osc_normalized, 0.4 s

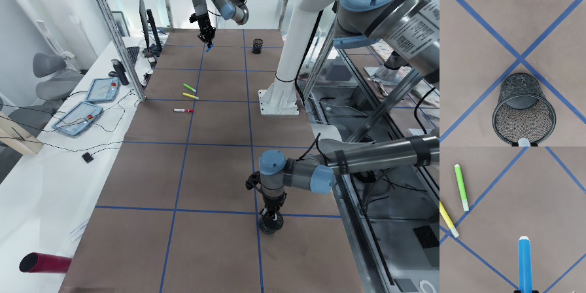R 482 -166 326, -22 11 -97, -72 -68 9, 14. L 174 841 167, -21 22 -95, -72 -69 0, 14. Camera 380 1054 923, 2 -58 -82, -100 -3 0

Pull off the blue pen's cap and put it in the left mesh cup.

[-0.186, -0.625, -0.328, -0.015, 0.104, 0.228, 1.00, 0.000, 0.000, 0.000, 0.000, 0.000, 0.000, 1.00]
